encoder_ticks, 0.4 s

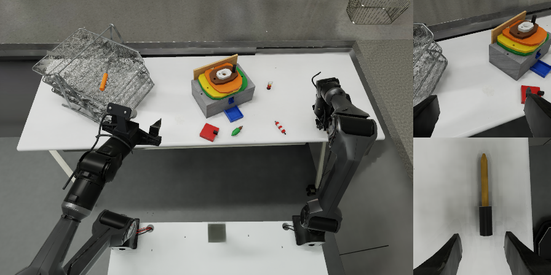R joints -10 120 -85 -18 58 91, 395 -431 45, -1 -28 -96, -100 5 -1, 40. L joints -18 45 -41 0 29 0, 252 207 293, 84 -27 -46, -32 -95 -2, 84. Camera -141 47 895, 49 -2 -87, -3 -100 1
1934,3410,1079,1848,2711,3082,40,1844,2555,1579,2045,2382,2051,84

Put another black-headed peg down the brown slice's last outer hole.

1924,3429,1101,1839,2672,3089,39,1844,2555,1579,2045,2382,2051,84
